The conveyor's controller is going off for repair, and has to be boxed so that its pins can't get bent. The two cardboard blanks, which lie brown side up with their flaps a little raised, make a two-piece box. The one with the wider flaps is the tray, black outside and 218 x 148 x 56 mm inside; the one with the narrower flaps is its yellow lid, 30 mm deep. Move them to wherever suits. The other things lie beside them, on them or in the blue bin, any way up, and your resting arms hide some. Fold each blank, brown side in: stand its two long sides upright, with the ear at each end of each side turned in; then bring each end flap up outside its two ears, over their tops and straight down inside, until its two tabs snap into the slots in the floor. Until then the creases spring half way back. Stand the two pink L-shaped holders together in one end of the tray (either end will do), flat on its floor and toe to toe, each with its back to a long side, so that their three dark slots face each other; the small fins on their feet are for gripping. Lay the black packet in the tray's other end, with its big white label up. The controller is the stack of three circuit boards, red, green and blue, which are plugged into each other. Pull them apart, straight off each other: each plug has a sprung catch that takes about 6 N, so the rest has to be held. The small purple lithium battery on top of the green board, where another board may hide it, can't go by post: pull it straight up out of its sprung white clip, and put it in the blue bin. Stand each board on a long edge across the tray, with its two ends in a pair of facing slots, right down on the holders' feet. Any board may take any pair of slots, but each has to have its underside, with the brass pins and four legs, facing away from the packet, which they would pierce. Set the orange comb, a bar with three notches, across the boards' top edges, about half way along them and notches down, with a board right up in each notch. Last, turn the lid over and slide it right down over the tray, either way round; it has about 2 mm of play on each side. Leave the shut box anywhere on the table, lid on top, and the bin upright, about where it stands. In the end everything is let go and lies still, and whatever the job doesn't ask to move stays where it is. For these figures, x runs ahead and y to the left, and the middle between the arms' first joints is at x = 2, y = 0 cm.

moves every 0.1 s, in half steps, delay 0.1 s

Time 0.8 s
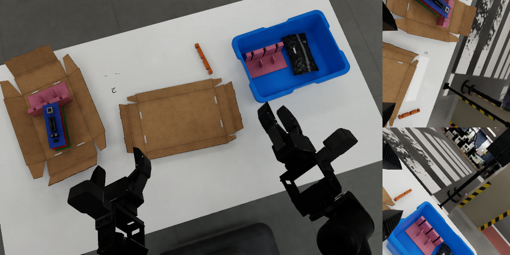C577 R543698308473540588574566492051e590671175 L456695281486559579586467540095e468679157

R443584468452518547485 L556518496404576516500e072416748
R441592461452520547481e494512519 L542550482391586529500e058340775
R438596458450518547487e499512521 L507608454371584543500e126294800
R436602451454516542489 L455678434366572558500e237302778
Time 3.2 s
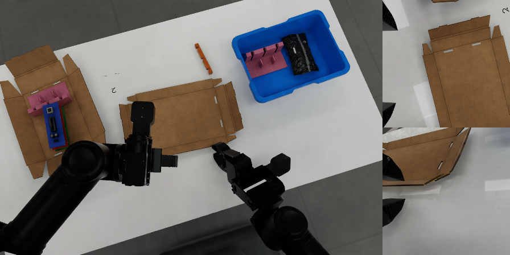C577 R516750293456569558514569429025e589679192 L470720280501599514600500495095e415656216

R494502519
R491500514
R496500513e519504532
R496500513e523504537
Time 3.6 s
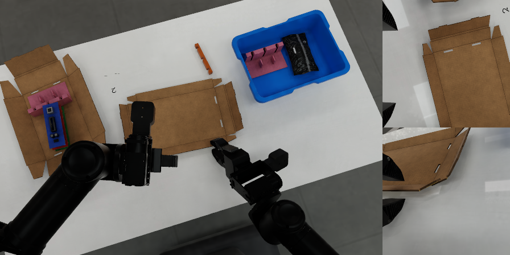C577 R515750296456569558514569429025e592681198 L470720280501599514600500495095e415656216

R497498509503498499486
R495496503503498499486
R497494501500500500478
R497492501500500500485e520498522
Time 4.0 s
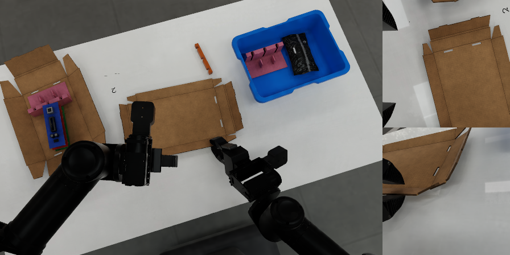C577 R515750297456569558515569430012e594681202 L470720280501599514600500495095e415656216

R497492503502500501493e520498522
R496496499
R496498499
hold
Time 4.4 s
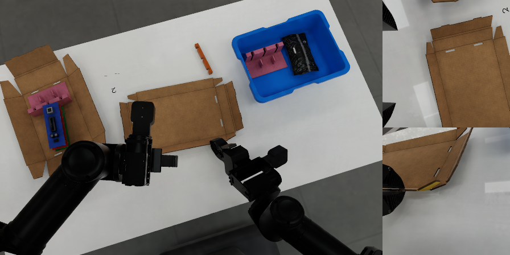C577 R514749298456568558515570430003e597681204 L470720280501599514600500495095e415656216

hold
hold
R513494498480492495498 L515502482500514500479
R529488495463484490498 L532502462501526498479
R548484502462476487498 L540504450499530497461
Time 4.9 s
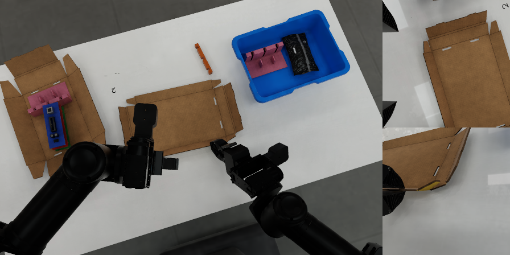C577 R517749296456577545522558422003e600680209 L473720277503599514599499486081e414656216

R553486499467472487498 L539506448499530497471e485476508
R558486503470470483498 L545510443499536496460e485472512
R555488500470468483498 L539508446501540498472
R559494501472466482498 L550516434499544497461
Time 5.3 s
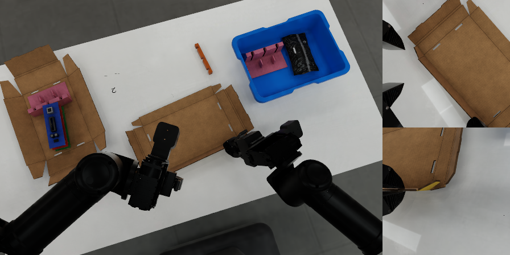C577 R526747294457589517543537417003e607677221 L481722267508599512594497466043e413654216

R559498499475466481498 L560522429499546496473
R558500496477462480498 L571542414497552495474e523518512
R556500491479460480498 L576558406497558495486e532526511
R558502490484458480498 L545536441499536497494
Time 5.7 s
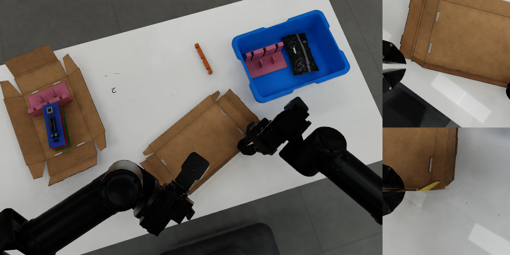C577 R538746291470594486570512430003e612672237 L494730250515599508573495431000e416656218

R557502488486458480498e514462570 L518510477499510497500
R541506491489470488498e517464556
R528510497496480492498 Le495488509
R512510496499490497498 Le494486511
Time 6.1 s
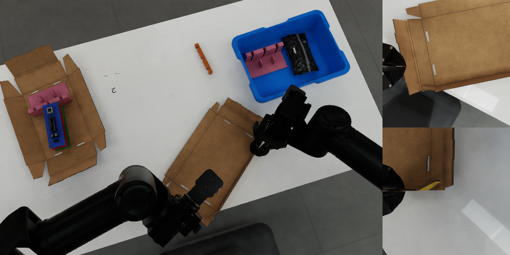C577 R546746289482595475584501446003e614666246 L497731247516598506569493428000e418658218

R504504499 L497500503
hold
hold
hold
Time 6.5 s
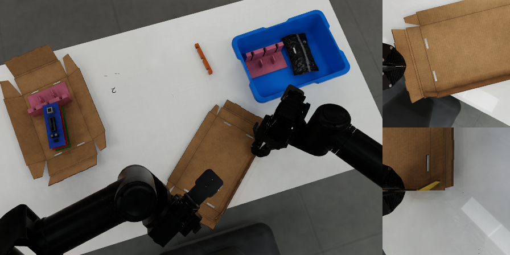C577 R547747289484595474586501449003e614666247 L497731247516599507569494428000e417657219

hold
hold
hold
hold
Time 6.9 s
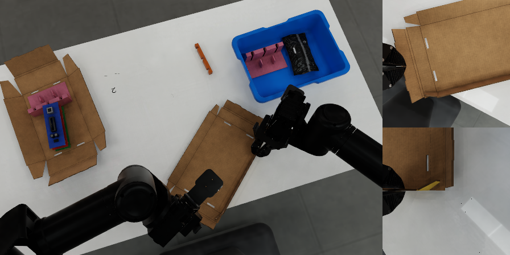C577 R547747289484595474586500448003e614666247 L497731247516599506569493428000e418657220

hold
L527510490498526493500
L553518480494550485500
L568516479496560482500
L568516479496560482500e523472556
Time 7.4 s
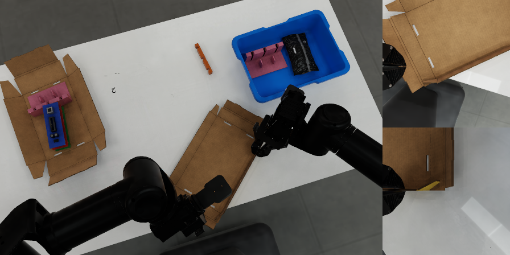C577 R547747289484595474586500448003e614666247 L504734245525597498546487412000e422656225

L571516471494562481500e521446575
L565516476498566482500
L553530476498562487500
L546544477498556489500
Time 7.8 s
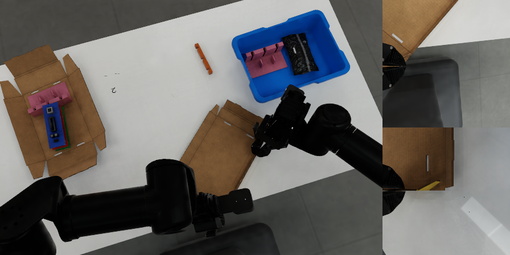C577 R547747289484595474586500448003e614666247 L518737240534593484508480402000e426650235

L511560493497532495500
L483570507500510500500
L459544522
L448514529
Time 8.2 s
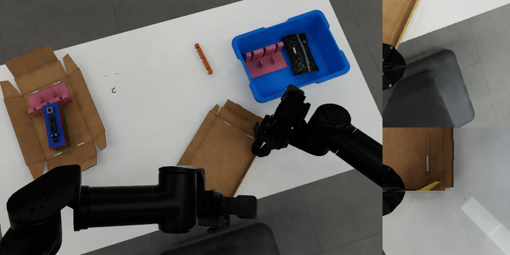C577 R547747289484595474586500449003e614666247 L519748240534591476487479403000e429647239

L445470532503480503514
L452436522506462506506e437492455
L456446530490452503509e445504450
L460472543476448496500
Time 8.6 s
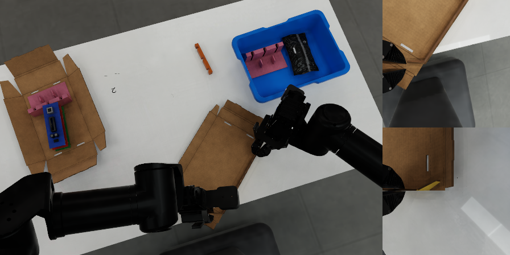C577 R547747289484595474586500449003e614666247 L509742245535592483506479402006e421645234

L448494560473442499513
L447496562472442501510
L447498562471442499515
L445498562471442499511
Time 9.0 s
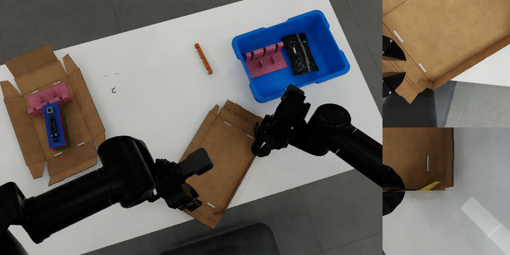C577 R547747289484595474586500449003e614666247 L499739255543588480542461418018e416646228

L443500561470442500516
L445498562470442500511
L446500560470442500516
L450502559471444499511
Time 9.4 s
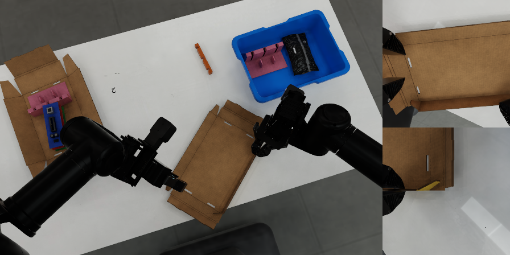C577 R547747289484595474586500449003e614666247 L486738269552583481572445457037e416648227

L469534540480460497510
L490564522488478498505
L517562493494492500500
L529546482
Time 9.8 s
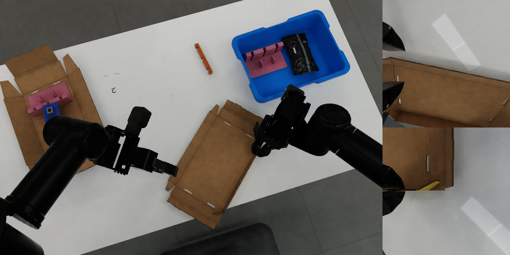C577 R547747289484595474586500449003e614666247 L482747275556582484578442476046e420650229

L524522485
L514508490
L505502497
L505500497
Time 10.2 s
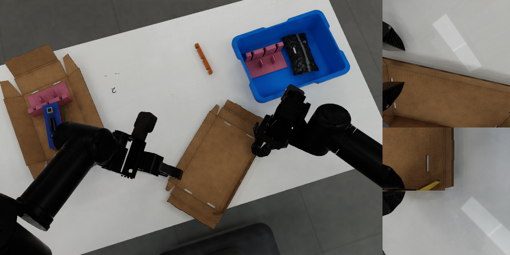C577 R547747289484595474586500449003e614666247 L485750273556581484578442477046e422653229

L505500497
L505500497
L503500497
hold
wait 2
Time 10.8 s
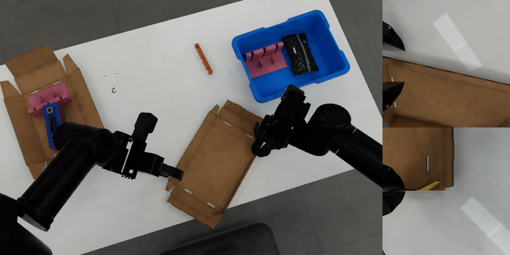C577 R547747289484595474586500449003e614666247 L485750273556581484578442477046e422653228

L515492492
L529486484
L535480478
L540476476
L515484467499492497500
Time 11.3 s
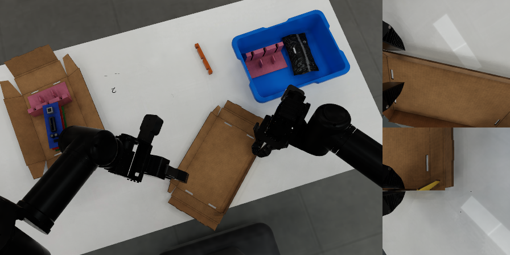C577 R547747289484595474586500449003e614666247 L491746270555582484579443477047e420654224

L484496461499484497500
L471504461497470497500
L477504469499460497500
L489500482498452499500
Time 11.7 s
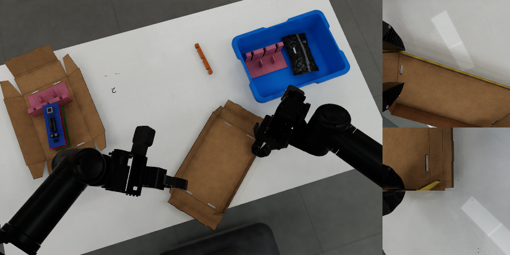C577 R547747289484595474586500449003e614666247 L488746265558581494581442490047e414655215

L504496489498450499500
L518492498501448498500
L525492502501448498500
L514476484499496497500
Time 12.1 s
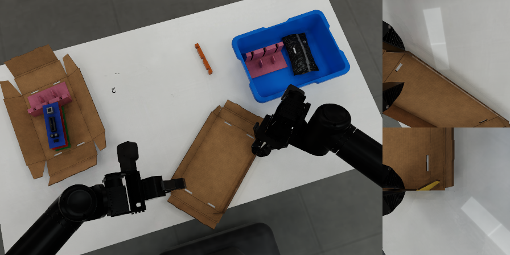C577 R547747289484595474586500448003e614666247 L488745266554582519578443525047e408657200

L499460466497546497500e497486528
L474462485508558503500e497480547
L470470494515556505500
L476488490527552509510
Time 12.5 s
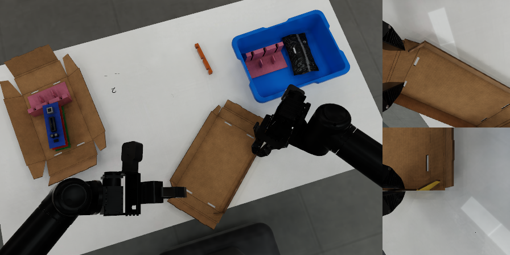C577 R547747289484595474586500448003e614666247 L486739258558581499581442493047e407655201

L479502493534548512510
L482512483539546511517
L483514488540544512512
L484516484540542512517
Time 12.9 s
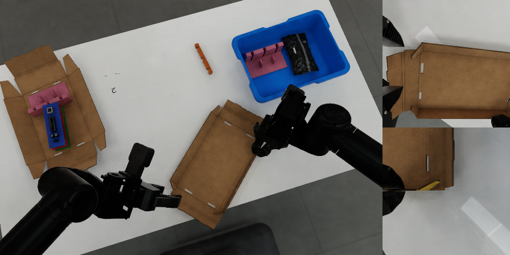C577 R547747289484595474586500448003e614666247 L482741258551586505576457452063e404651201

L489518482541542510512
L488518479539542509517
L487520477539544511512
L486520478539542511516
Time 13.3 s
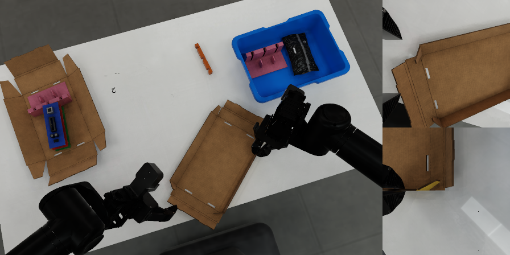C577 R547747289484595474586500448003e614666247 L479744257548586516562480424078e401648195

L486520478539542509512
L491514482521524505508
L496510482501506503500
L497502497
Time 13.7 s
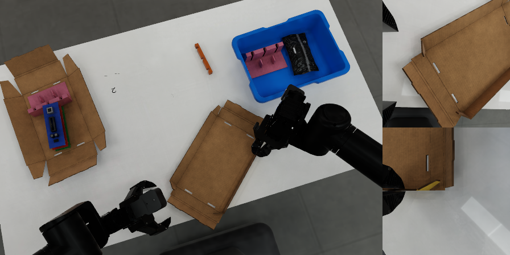C577 R547747289484595474586500448003e614666247 L478747254548585523544500410093e399645190

hold
Le503504492
Le503504492
hold
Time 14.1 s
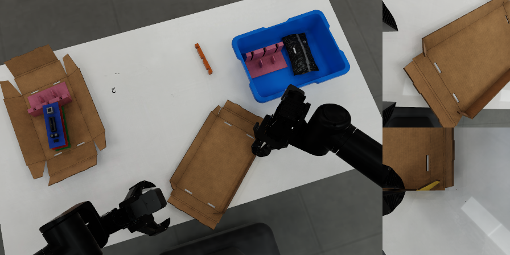C577 R547747289484595474586500448003e614666247 L477747254548585523543500410093e399646190

hold
hold
hold
L511532504509496486500
L524564504515492474500
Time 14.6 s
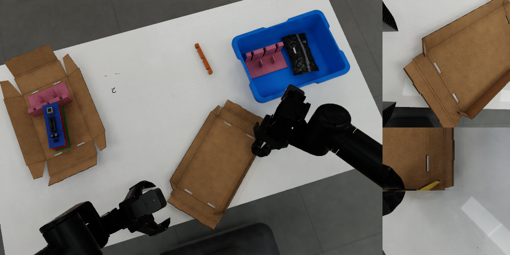C577 R547747289484595474586500448003e614666247 L479747256551582527544502410093e400648190

L528560510506490483500
L538532532497490495500
L542502550491492508500
L530498544484494522500
